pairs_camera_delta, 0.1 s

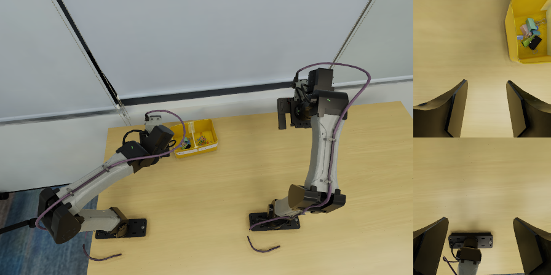R 303 -43 796, 0 3 100, 100 -5 1, 87. L -199 41 911, -11 -28 95, 99 -4 10, 51. Camera 998, -1 -50 -87

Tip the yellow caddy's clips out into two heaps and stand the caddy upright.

L: position x=+49 y=-11 z=+28 rotation rx=+12.0 ry=-2.6 rz=-7.8 grip=-11
